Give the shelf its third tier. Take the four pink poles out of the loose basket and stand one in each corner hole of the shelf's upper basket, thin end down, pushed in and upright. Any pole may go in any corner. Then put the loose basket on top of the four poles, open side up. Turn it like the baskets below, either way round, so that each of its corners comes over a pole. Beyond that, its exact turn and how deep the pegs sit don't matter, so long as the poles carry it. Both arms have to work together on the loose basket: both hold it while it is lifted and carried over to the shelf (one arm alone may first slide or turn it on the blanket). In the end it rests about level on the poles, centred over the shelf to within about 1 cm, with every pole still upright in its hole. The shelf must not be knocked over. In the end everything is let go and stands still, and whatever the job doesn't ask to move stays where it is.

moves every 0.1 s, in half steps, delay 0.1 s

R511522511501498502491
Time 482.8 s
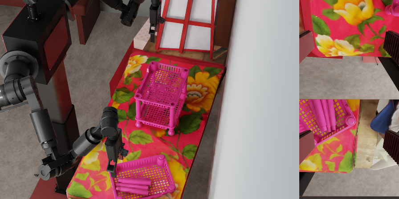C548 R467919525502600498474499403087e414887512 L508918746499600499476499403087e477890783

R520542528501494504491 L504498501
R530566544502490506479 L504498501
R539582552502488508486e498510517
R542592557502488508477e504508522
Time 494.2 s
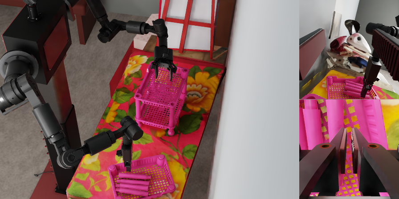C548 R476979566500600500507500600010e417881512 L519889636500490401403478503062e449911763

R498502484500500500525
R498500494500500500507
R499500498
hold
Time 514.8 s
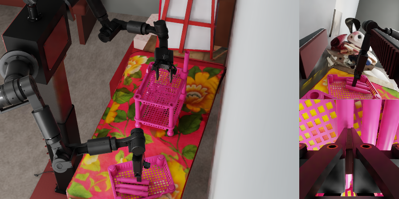C548 R489982551501600500489500401000e411899532 L519892636499491400403478503058e449911764

R500506516
R503500520
R501500520
R501482512
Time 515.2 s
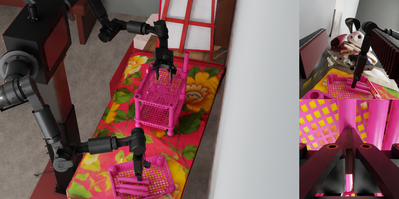C548 R489983553501600499488499401000e411899534 L519892636499491400403478503058e449911764

R501466504
R501474502500500500539
R502486501500500500539
R501494502500500500533
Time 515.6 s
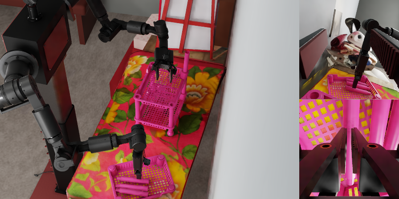C548 R488980555500600499489499401016e412899534 L519892636499491400403478503058e449911764

R500498500500500500513
hold
hold
hold
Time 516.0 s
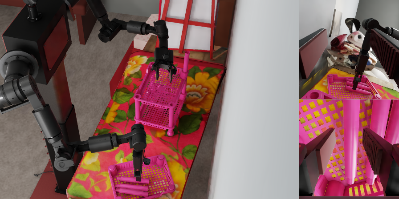C548 R488979555500600499489499401038e412899534 L519892636499491400403478503058e449911764

R496516499
R493532498500502500500
R493536498
R496532499
R498528501
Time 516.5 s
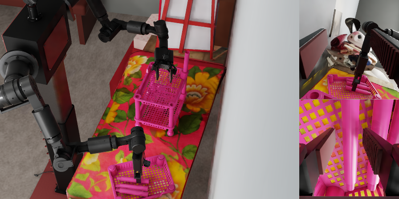C548 R489984555501600500487500401038e411900534 L519892636499491400403478503058e449911764

R498528501
R498518501500500500462
R498506501500500500462
R500502500500500500474
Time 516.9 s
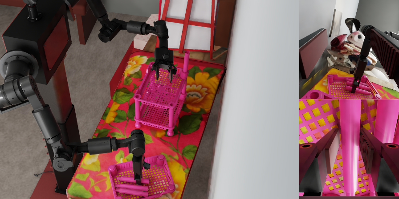C548 R488988555501600500487500401024e410900535 L519892636499491400403478503058e449911764

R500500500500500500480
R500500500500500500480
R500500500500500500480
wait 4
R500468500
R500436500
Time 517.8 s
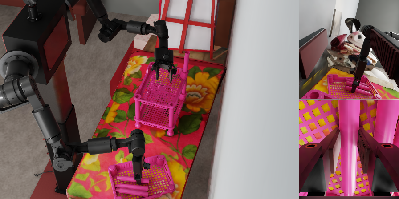C548 R488987555500600500487500401021e411900535 L519892636499491400403478503058e449911764

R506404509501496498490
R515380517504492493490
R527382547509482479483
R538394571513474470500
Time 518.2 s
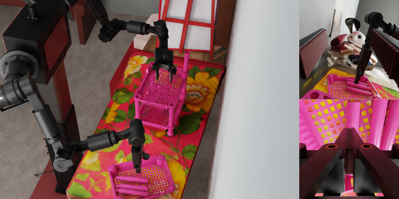C548 R489968558504600502492502400000e413898533 L519892636499491400403478503058e449911764

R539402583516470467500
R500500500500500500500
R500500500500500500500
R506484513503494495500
